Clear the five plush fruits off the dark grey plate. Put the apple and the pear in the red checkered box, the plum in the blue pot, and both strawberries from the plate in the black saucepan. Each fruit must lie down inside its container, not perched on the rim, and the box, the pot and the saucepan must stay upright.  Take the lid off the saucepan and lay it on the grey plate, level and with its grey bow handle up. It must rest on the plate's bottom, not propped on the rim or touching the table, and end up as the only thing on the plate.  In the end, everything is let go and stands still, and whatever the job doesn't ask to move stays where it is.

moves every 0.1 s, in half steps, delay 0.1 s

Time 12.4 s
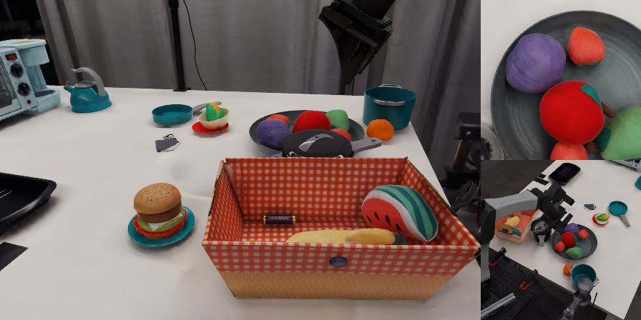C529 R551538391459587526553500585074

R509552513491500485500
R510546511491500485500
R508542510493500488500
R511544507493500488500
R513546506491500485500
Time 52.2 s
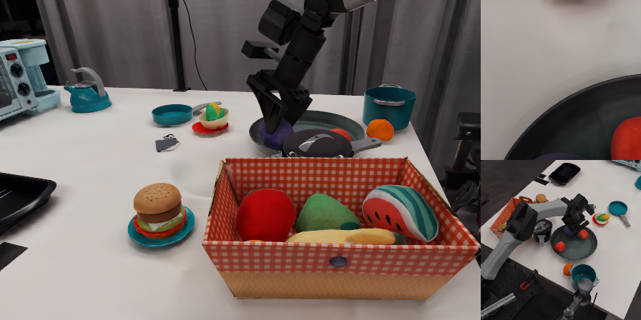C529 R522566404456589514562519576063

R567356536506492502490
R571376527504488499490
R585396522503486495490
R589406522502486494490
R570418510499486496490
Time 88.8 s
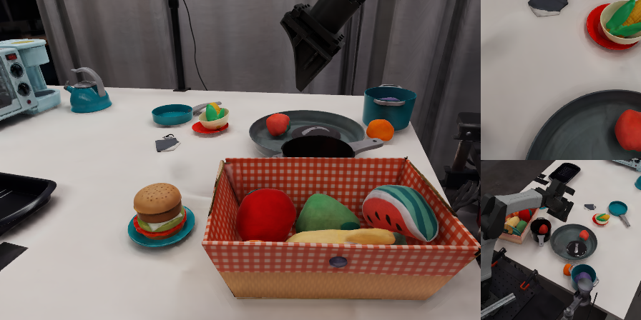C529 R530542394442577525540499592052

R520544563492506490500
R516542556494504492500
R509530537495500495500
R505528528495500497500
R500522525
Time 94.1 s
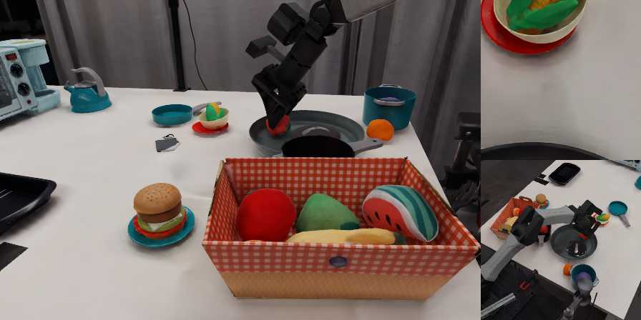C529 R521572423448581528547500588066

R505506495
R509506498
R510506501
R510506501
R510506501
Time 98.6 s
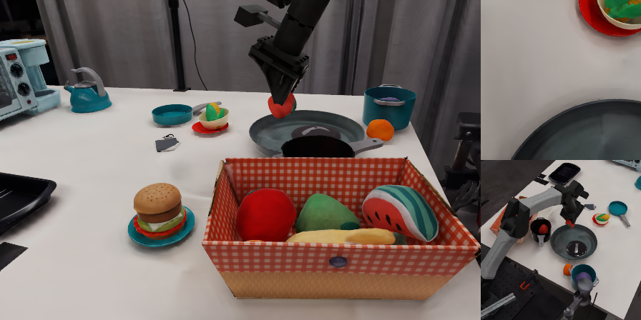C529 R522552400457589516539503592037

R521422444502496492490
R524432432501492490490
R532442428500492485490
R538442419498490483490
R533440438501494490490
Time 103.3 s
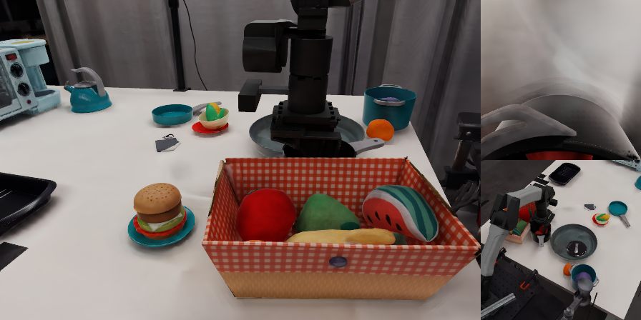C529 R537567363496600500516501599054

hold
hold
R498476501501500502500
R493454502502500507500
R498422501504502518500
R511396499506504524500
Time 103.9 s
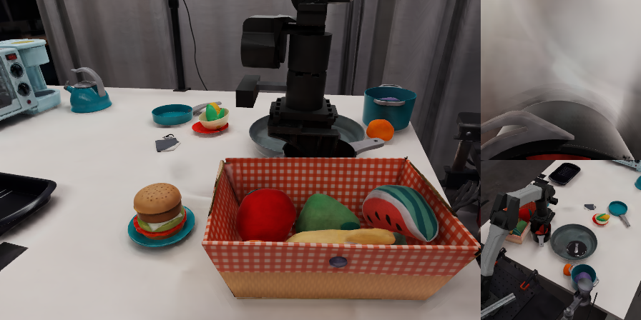C529 R535566363493600500516501599053

R527384493506504531500
R528378489508506539500
R532394488508506541500
R537414485506508541500
R531442485503506534500
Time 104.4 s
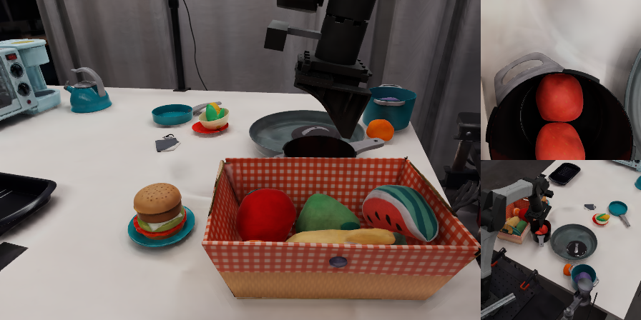C529 R543548361476597505517499599053

R521458489501506527500
R510470492500506523500
R508476494499506518500
R514476493500504516500
R517472492500504516500
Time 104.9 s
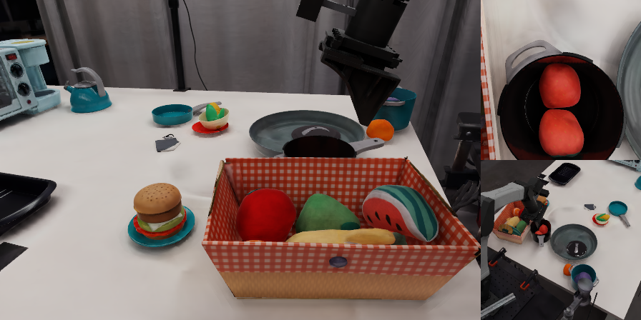C529 R547545360468594507518498598053

R519470491500504516500
R515470491498504514500
R510476494497504512500
R506482493497504510500
R508486494496504507500
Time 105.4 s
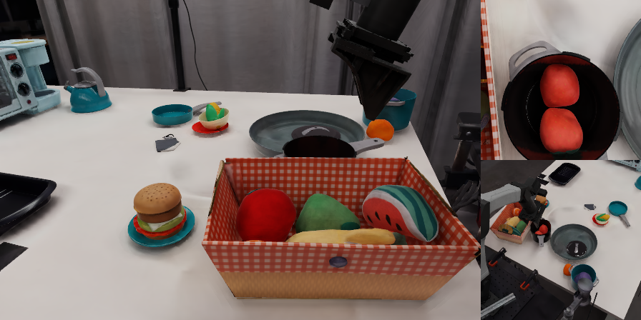C529 R548543360463592509518498598053

R512486495497504505500
R510484494497504505500
R509486496497504505500
R505490495
R503498495
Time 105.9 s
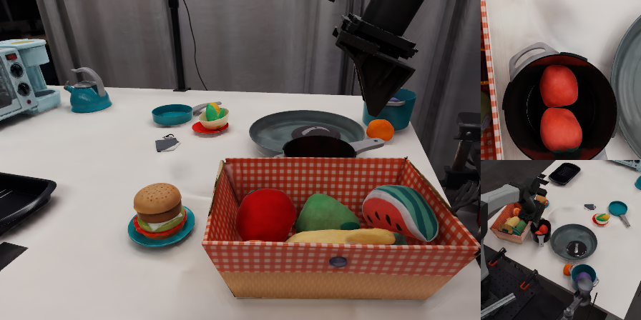C529 R549540359461591509521499598053

R501502496
R499504496
R499504498
hold
hold
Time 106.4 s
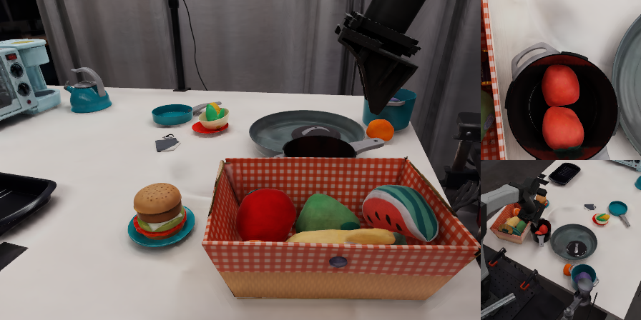C529 R549540359460591508521500598053

hold
hold
hold
hold
hold
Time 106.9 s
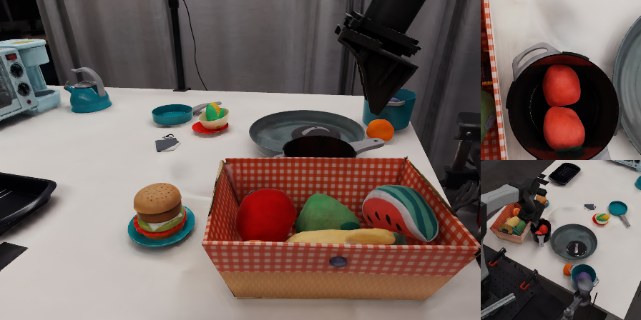C529 R549540359460591508521500598053

hold
hold
hold
hold
hold
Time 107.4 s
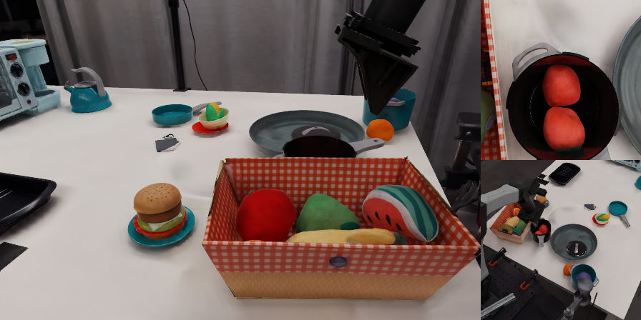C529 R549540359460591508521500598053

hold
hold
hold
hold
hold
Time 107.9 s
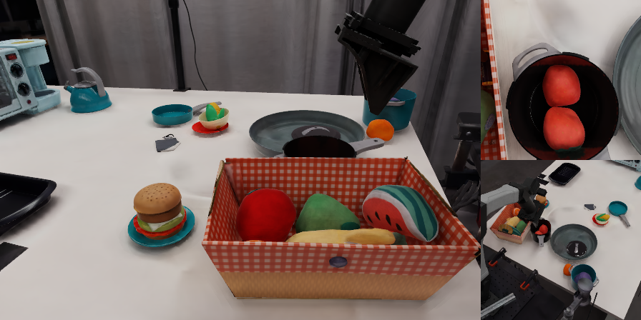C529 R549540359460591508521500598053

done
